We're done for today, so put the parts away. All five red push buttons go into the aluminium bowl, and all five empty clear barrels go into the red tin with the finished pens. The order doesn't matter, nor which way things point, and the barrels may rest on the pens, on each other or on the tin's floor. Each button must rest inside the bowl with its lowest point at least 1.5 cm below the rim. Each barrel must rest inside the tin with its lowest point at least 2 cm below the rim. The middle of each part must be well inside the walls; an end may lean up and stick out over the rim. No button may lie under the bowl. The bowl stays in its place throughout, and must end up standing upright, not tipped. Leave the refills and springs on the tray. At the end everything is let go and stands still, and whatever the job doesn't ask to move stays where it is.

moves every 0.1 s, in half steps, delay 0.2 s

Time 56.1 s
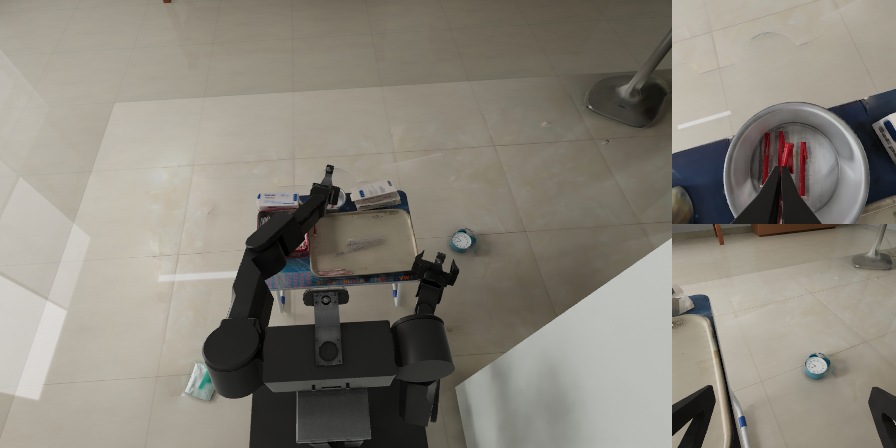C558 R583805408534530589593501464099e561805290 L487808480511576563597505477001e441746389

L511530491496500494499
L514522497498502494499
L516526495498500494499
L514528493498500492499
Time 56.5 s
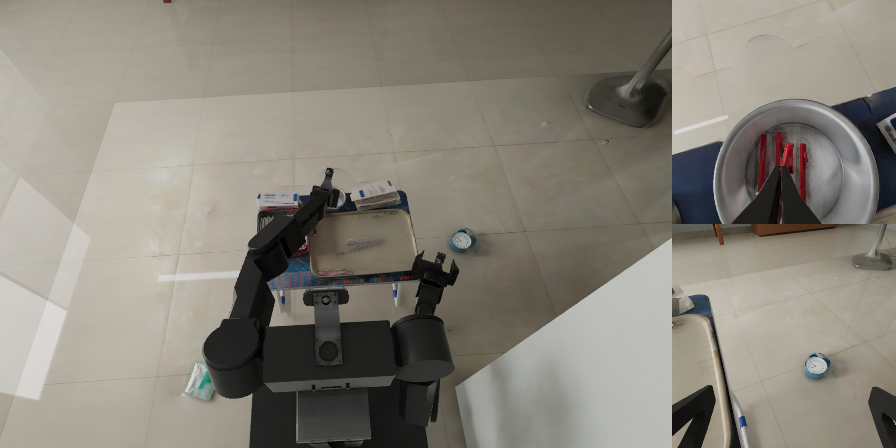C558 R583805408534530589593501464099e561805290 L487812480513575564597504475001e443748388

L517530491498502492499
L513528491498500494499
L510522493
L517514491496498496499
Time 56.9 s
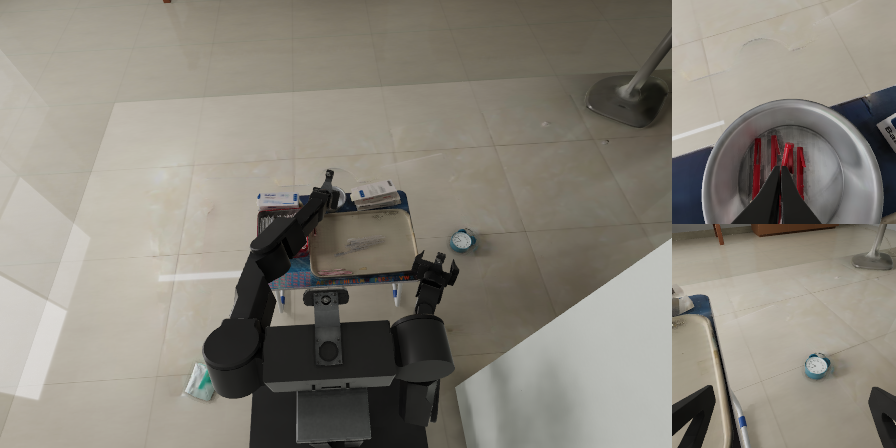C558 R583805408534530589593501464099e561805290 L487815481515574566596503474001e444749388

L517510491496498496519
L517510491496500494519
L517510491498500494515
L515510491
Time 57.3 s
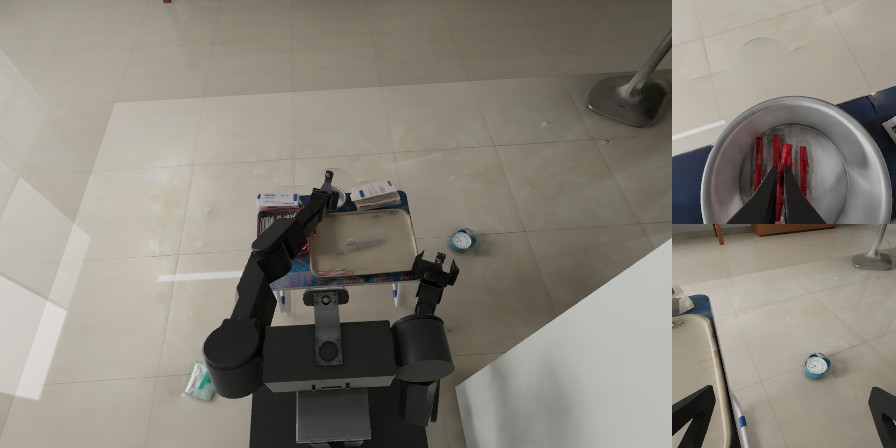C558 R583805408534530589593501464099e561805290 L487816481515574566597503474011e445749388

L515510491
L510504495
L508500498
hold
